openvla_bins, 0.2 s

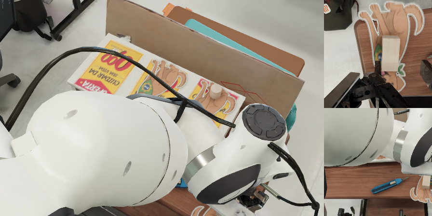R 152 199 887, -1 53 85, -79 -53 32, 55. Camera 962, 0 -51 -86

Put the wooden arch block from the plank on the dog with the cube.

128 131 132 127 130 129 161
